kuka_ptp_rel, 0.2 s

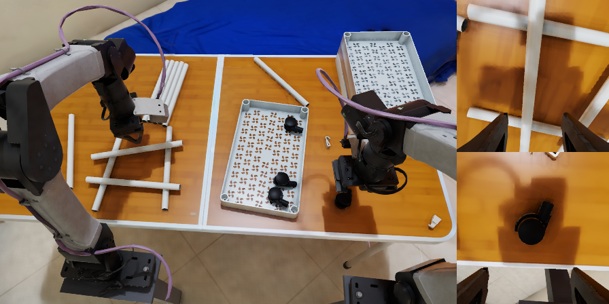R joints 25 83 54 -62 0 19, 209 -213 104, 0 0 -100, 10 -99 0, 62. L joints 1 102 75 -65 1 71, 310 312 103, -5 -2 -100, -94 -35 5, 41. Camera -78 0 731, 49 10 -87, 11 -99 -5

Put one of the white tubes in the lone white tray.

R: GRIP(62.3)
L: PTP_REL {A1 0.92, A2 -0.43, A3 -0.38, A4 0.67, A5 -0.40, A6 1.92}
L: GRIP(39.9)
